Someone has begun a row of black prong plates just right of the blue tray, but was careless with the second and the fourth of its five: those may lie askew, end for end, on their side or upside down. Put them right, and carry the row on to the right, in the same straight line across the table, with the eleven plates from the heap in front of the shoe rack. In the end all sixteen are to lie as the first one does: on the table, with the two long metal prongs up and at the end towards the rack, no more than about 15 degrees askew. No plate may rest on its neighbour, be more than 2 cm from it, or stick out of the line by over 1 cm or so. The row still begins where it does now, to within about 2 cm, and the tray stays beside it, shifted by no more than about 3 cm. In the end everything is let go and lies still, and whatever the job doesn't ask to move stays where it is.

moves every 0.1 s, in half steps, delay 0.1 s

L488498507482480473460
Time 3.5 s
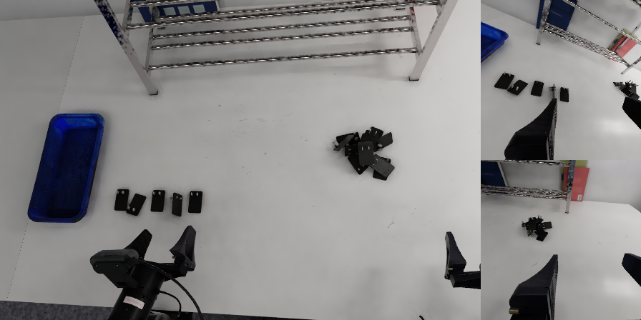C565 R578676287493539592599493510100 L444675293521537591592461495100

L477496511463458448460
L469494520452440427460
L467496522449432419467
L467500526453428419480
L468502528455426418493
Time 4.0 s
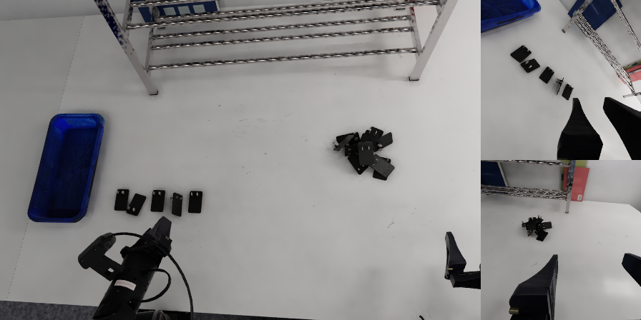C565 R578676287493539592599493510100 L436675296507557582562433541034

L464506530458422422500
L460510532458418424500
L454516533460414430500
L452522531460412432500
L448526529462410434500
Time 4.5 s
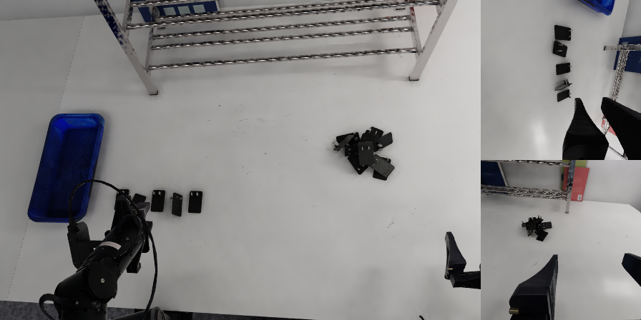C565 R578676287493539592599493510100 L428678302500577564489436576034

L446530529462408436500
L443536527464406438500
L443540525465404440500
L443546521465402442500
L441550517465402444500
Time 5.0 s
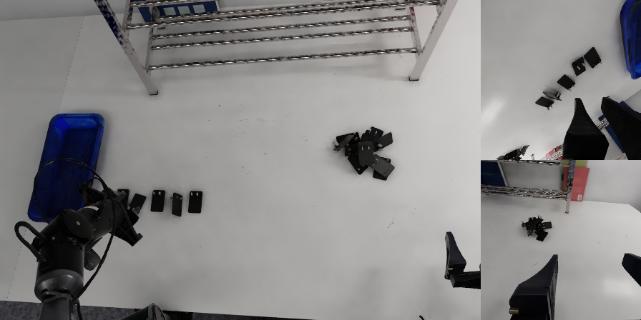C565 R578676287493539592599493510100 L416685308501590543422474556034

L462538508476434463500
L484520501487466481500
L498508498494488492500
L500504498496496494500
L502504496496496496500
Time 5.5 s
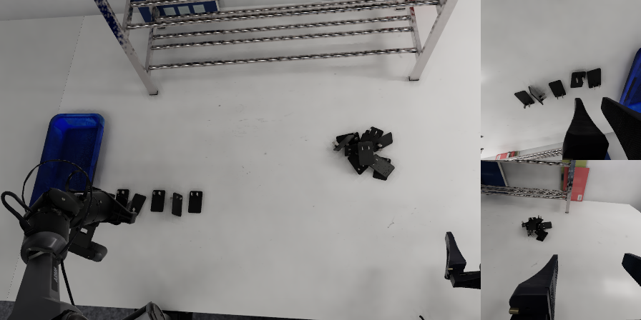C565 R578676287493539592599493510100 L412690309503594534406491534034

L502504496
L502504498
L502504498
hold
hold
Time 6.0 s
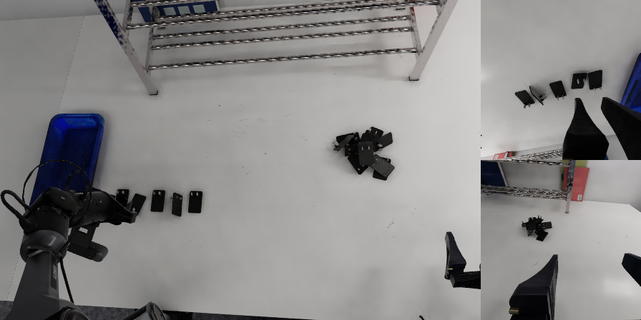C565 R578676287493539592599493510100 L412690309504594533406493532034

hold
L500518498494502498500
L500534494488502497500
L502548500486500497500
L502556508488500497500
L503552514494500498500
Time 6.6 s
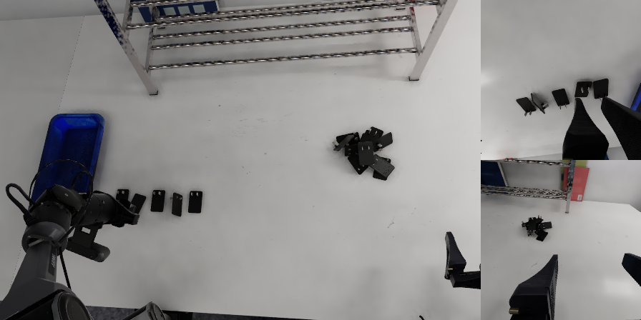C565 R578676287493539592599493510100 L412697308507597524405499533034

L501544514496500500500
L501536510
L502530506
L502520502
L504510500
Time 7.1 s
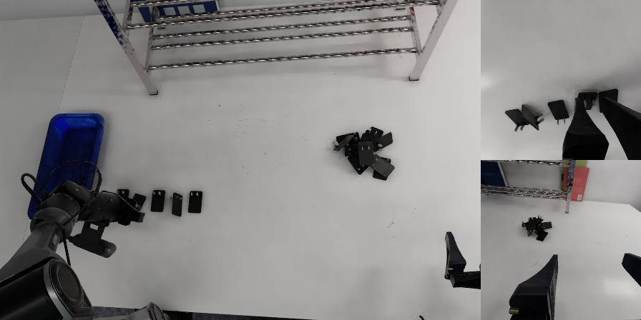C565 R578676287493539592599493510100 L411704309507597522405499532034

L506506500
L506506500
L506504500
L506504500
L504504500
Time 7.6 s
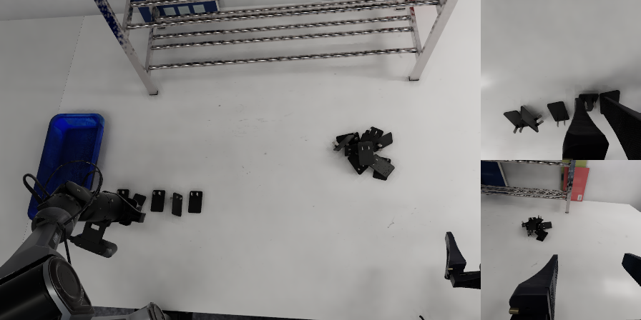C565 R578676287493539592599493510100 L412705309507597522405499532034

hold
hold
hold
hold
L500500498498500500475
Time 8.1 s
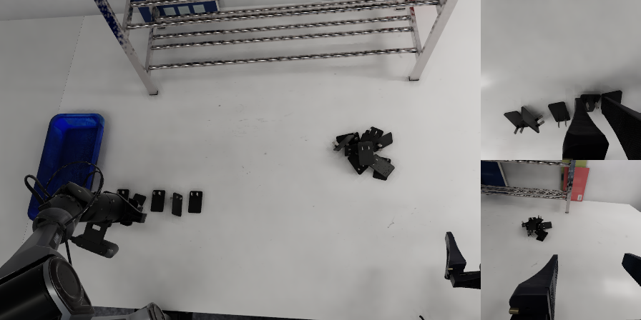C565 R578676287493539592599493510100 L412705310507597523405499532034

L500500498498500500475
L500500498498498500488
L500500500498500500495
L498500500500500500495
L498498500500500500495
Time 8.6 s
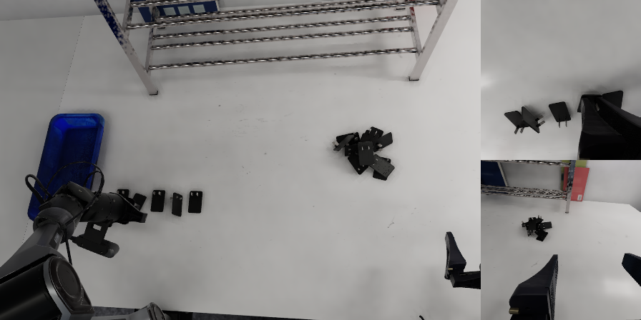C565 R578676287493539592599493510100 L412705310507597522405500532015

L498498500500500500504
hold
L496480502506500502500
L496462504510500503500
L502442508515526511500
L505432510515552519500
L507446512507582526500
L509462514502600528500
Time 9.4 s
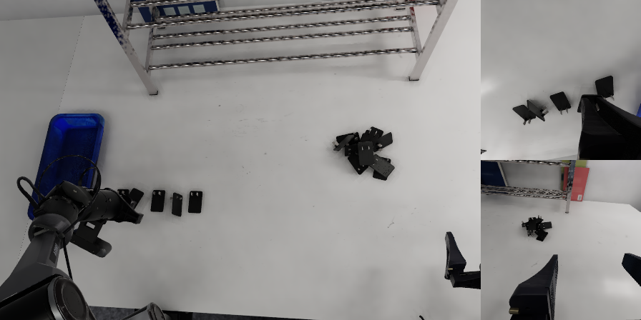C565 R578676287493539592599493510100 L412698311505596527412492546015

L511476513496612528500
L511486513494616528500
L509494512491616527500
L509496510489616525500
L507496510489616523500
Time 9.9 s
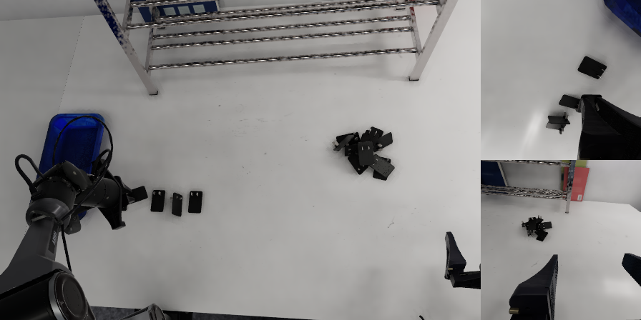C565 R578676287493539592599493510100 L413694314506598519479483596015

L507496512489616521500
L505498512487616519500
L503496512487618517500
L503496510487618515500
L501496510487618513500
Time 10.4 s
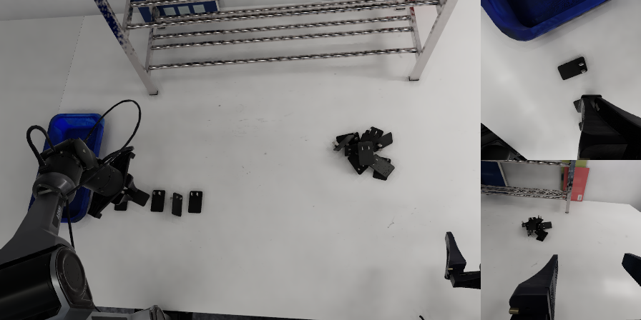C565 R578676287493539592599493510100 L414694317504600506558493581015

L501496510485616511500
L501494512482616509500
L499492512480616507500
L499492512480618505500
L498494508486580503500
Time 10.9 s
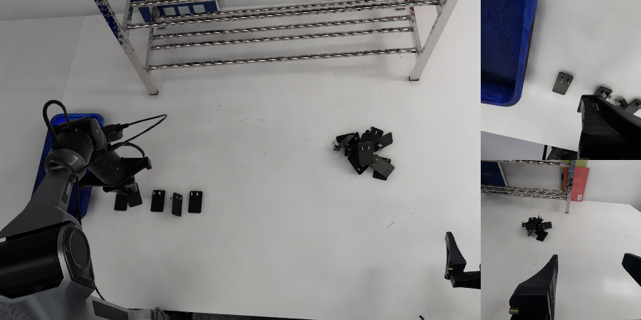C565 R578676287493539592599493510100 L414694319498600493599503514015

L500494504492542502500
L500494500498514500500
L502494500
L502496502
L502496502
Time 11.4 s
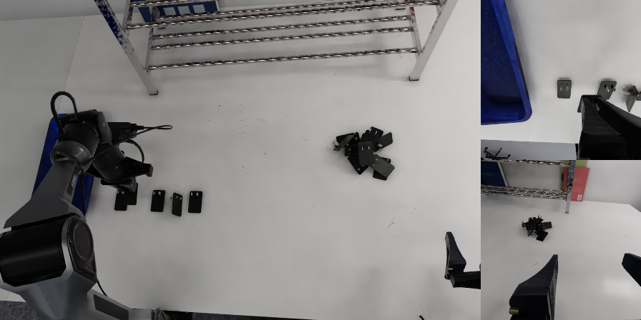C565 R578676287493539592599493510100 L414694320495599490600504495015

L502496502
hold
hold
hold
L506520500494498498500
L512544499486496495500
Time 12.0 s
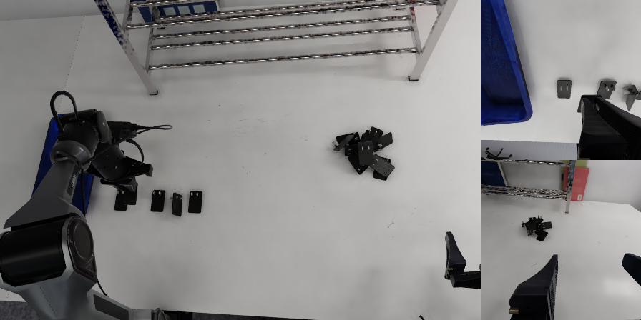C565 R578676287493539592599493510100 L414694320496599490600504494015

L510554497484496495500
L506552498488496497500
L504540500496496498500
L504532504
L504524502
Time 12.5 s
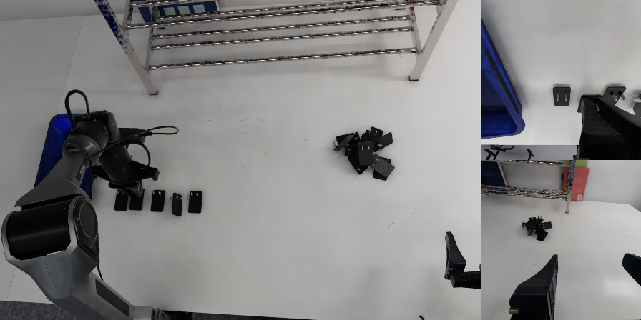C565 R578676287493539592599493510100 L415702319497598482600502494014

L504516498
L504512496
L504510496
L504510496
L504510496
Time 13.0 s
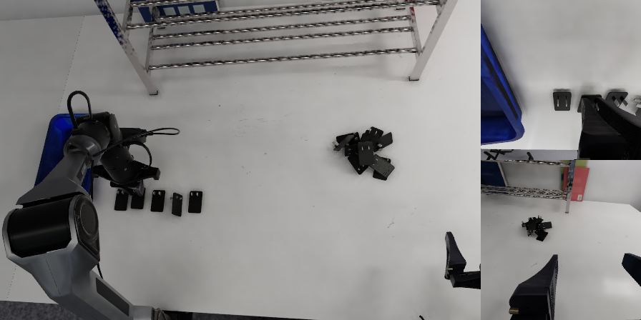C565 R578676287493539592599493510100 L415703320497598483600502494015

L504508496
L504506498
hold
hold
hold
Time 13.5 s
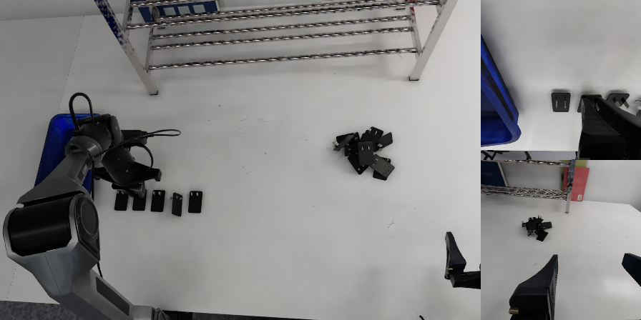C565 R578676287493539592599493510100 L415704319498598482600502495015

hold
hold
L500500500498500500514
L500500500500500500513
L500498500500500500508
hold
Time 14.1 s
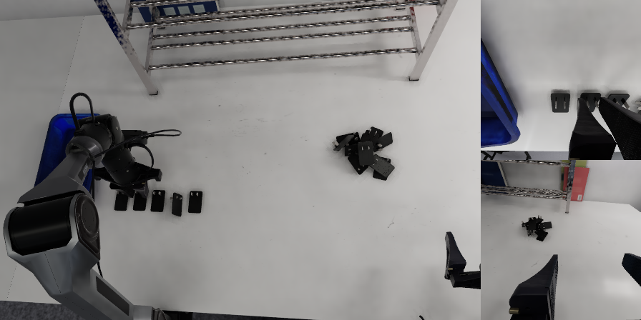C565 R578676287493539592599493510100 L415705319498598482600502495026

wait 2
L498484502504500500500
L498470502506500502500
L500448500512500501500
L502430498516500499500
L534438468516496473500
L565454438513492447500
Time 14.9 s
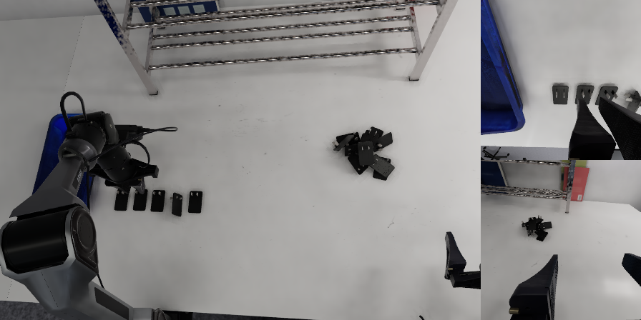C565 R578676287493539592599493510100 L417696319500600490600499497026

L586472431516490431500
L593480443520488425500
L564484470517492449500
L531488490511498473500
L508490500506500492500
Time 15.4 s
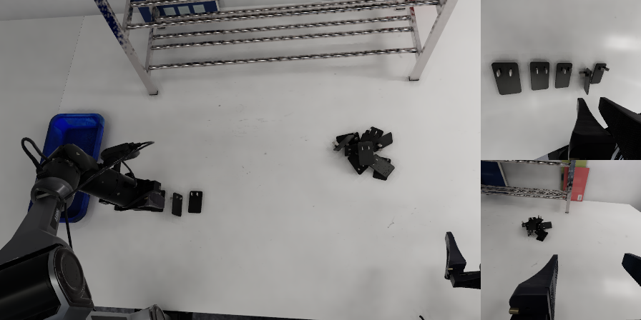C565 R578676287493539592599493510100 L433692309540592500592460503026

L500494498
L500494496
L498494496
L500496496
hold
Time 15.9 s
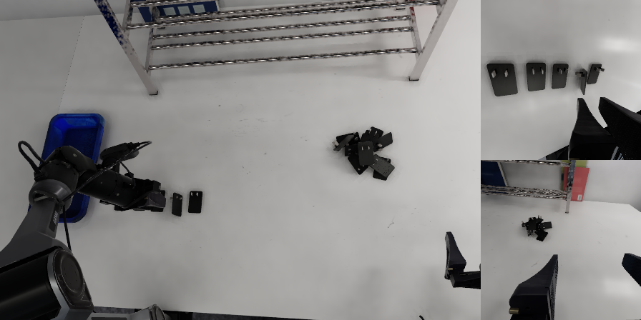C565 R578676287493539592599493510100 L433691309541591501591459502026

hold
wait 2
L512512507500502498500
L525526515502504496500
L531542516
L531558514
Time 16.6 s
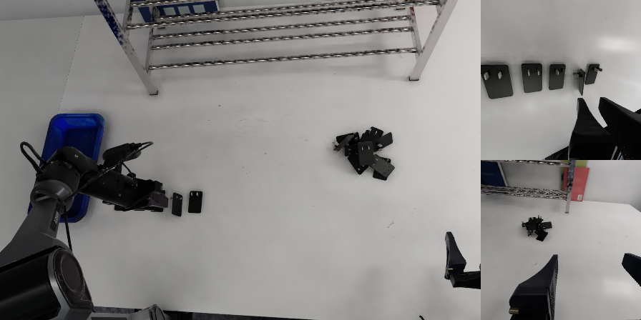C565 R578676287493539592599493510100 L436693310543590501590457501026

L525556509
L520550507
L512540505
L508534506
L504524504
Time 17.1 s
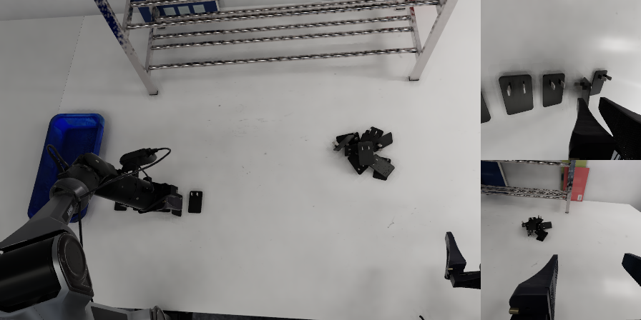C565 R578676287493539592599493510100 L439702310543590502590457501026

L502518504
L502512502
L502510502
L502510502
L502510502
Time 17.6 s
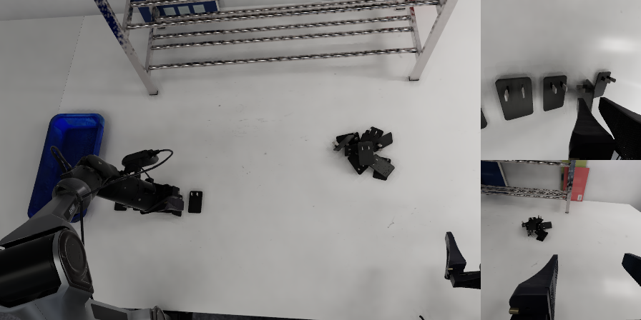C565 R578676287493539592599493510100 L439703310543590502590457501026

L500508502
L500504502
hold
hold
hold
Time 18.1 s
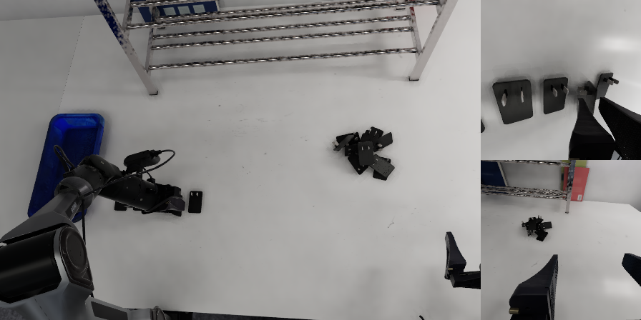C565 R578676287493539592599493510100 L440704311543590501590457501026

hold
R484468507491496513464 L498500500500500500473
R467436512484492527464 L498500500500498500473
R445404527476490539479 L500500502500500500487
R434394538471488546500
R421400549465488546500 L500482502
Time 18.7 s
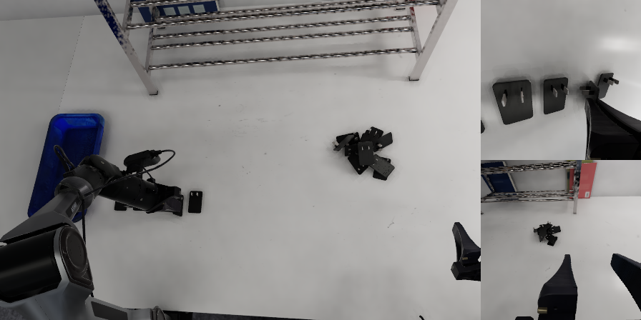C565 R573665289483546587599508515064 L440704311543590501590457501002

R413408555460488544500 L500464504
R405422561458490540500 L503438486498512508498
R401432564458492536500 L504418466499526518498
R393446564458492532500 L496432436498552540498
R387456565458492530500 L485454415499572558498
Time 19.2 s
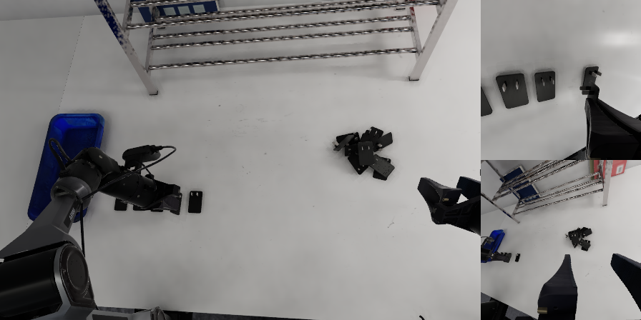C565 R552645303459561568589543515064 L441694307535593497593464488002

R379470561457492526500 L468480424500584570498
R375480555457492524500 L450494437502586576498
R371492549457492522500 L444496465508584578498
R368500544457492520500 L443490491514586575498
R366510536459492516500 L455480523524586571498
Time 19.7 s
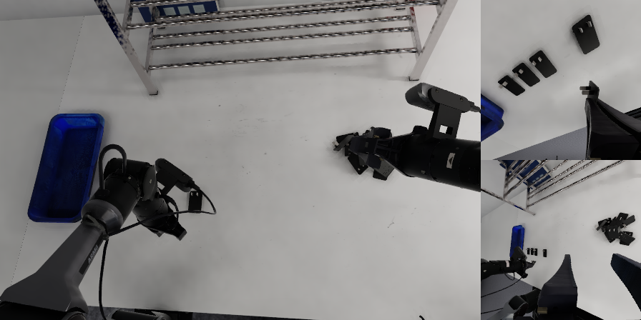C565 R525642316445571544580560504064 L434692295482598494573509432002

R365518528459492514500 L469472546532590566498
R365530518459492512500 L496460564539592560498
R366536512459492510500 L518452577543594554498
R368544500460492508500 L553444579549596545498
R369550493460492506500 L577438578550598539498
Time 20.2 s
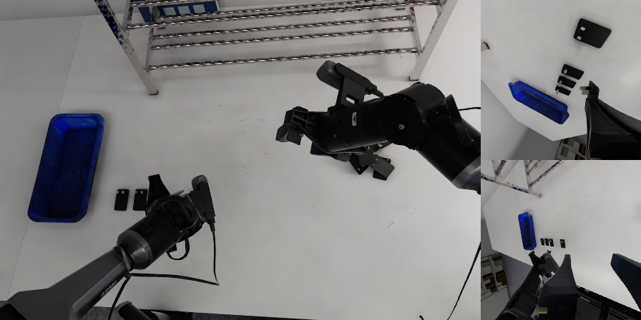C565 R497649321437575520575565490064 L434686307454580539503546411002

R375556483460492504500 L606434564552598531498
R378560475460492502500 L627430553552600525498
R394558468464492500500 L632436531547592517498
R408554467470492500500 L629440513541584512498
R445532477480496501500 L584458503528552504498
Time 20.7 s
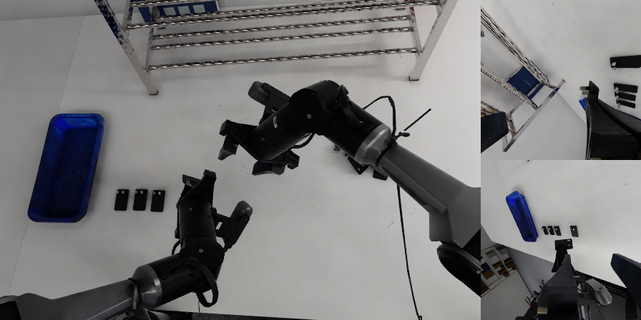C565 R472663317437577497576561477064 L459674317485554583442563449002

R475512487490498501500 L542474502516526499498
R494498494 L512484501508508498498
R500492498 L502488502506504498498
R500494498 L500488502506502498498
R500496498 L500490502506502498498
